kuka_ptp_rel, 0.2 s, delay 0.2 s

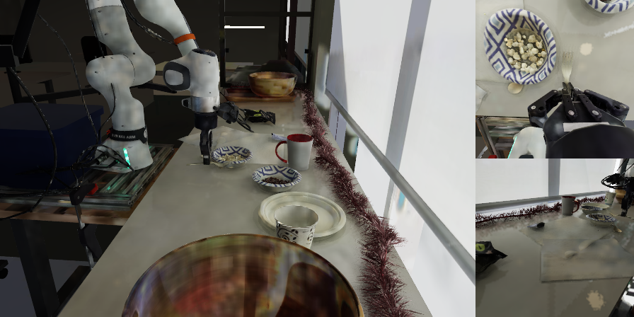R joints -25 -14 8 -171 3 158 155, 298 -103 52, -1 1 -100, 8 -100 -1, 9. Camera 509 -1140 477, -10 92 -37, 99 10 0

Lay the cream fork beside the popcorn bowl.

PTP_REL {A1 -0.75, A2 1.54, A3 0.72, A4 0.20, A5 -0.72, A6 1.30, A7 0.70}
GRIP(0.4)
